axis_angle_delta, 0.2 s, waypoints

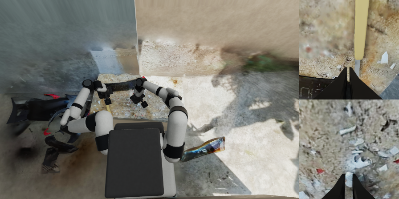R 411 34 12, 0 0 -100, -59 81 0, 9. L 421 268 85, 0 3 -100, -33 94 3, 3. Camera -180 -23 1201, 46 -3 -89, -4 -100 1

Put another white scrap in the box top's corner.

right gripper: 0.0
left position: 0.0 0.0 0.0; gripper: 0.4
